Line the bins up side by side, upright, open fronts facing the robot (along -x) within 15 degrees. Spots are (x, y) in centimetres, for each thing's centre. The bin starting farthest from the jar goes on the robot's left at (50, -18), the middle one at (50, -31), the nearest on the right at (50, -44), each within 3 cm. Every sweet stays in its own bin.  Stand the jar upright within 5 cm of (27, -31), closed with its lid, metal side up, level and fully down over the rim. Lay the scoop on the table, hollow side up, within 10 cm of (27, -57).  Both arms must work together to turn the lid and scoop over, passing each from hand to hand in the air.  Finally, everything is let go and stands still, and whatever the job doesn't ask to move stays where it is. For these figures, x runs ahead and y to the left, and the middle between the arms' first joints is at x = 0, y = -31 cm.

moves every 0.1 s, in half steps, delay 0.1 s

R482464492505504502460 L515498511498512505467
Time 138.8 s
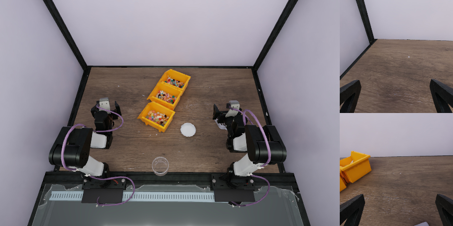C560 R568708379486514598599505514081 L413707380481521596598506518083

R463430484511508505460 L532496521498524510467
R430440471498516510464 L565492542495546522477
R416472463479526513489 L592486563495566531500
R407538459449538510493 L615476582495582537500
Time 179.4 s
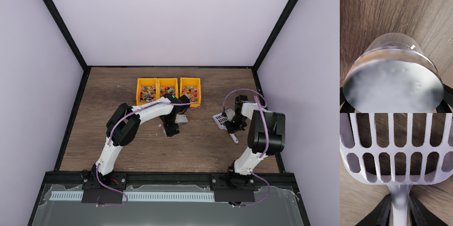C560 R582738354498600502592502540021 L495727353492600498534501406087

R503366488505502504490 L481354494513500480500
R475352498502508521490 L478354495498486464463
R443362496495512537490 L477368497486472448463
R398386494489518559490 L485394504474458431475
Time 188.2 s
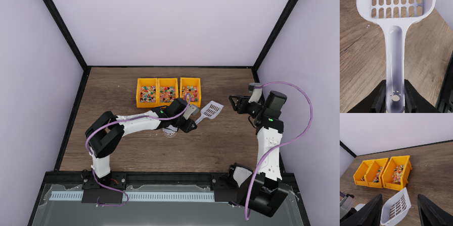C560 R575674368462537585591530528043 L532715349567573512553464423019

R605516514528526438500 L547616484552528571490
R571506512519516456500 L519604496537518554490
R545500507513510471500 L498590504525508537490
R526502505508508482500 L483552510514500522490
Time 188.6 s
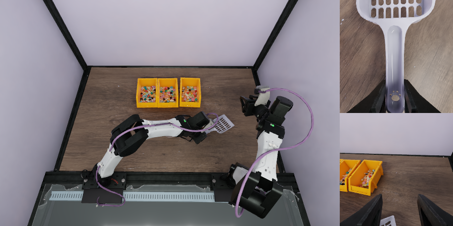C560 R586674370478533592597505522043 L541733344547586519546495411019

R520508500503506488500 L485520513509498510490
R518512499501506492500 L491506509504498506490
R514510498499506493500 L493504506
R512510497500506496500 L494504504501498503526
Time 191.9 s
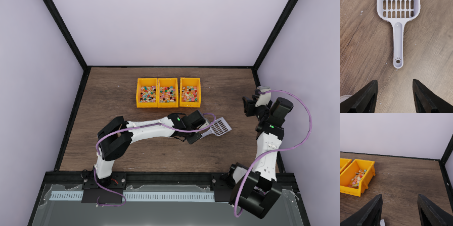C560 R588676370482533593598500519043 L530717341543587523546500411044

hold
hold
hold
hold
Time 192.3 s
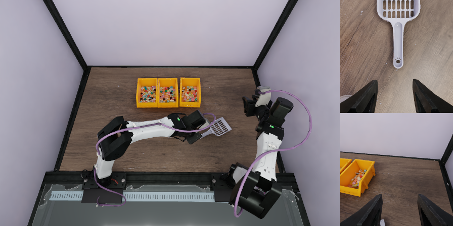C560 R588676370482533593598500519043 L530717341543587523546500411044

hold
hold
hold
hold
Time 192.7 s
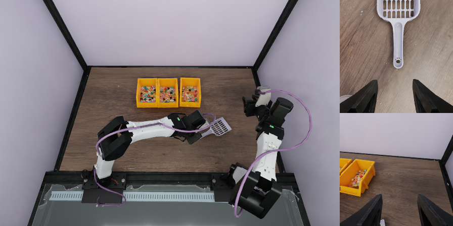C560 R588676370482533593598500519043 L530717341543587523546500411044

hold
hold
hold
hold
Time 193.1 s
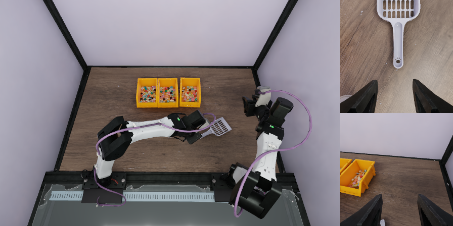C560 R588676370482533593598500519043 L530717341543587523546500411044

done
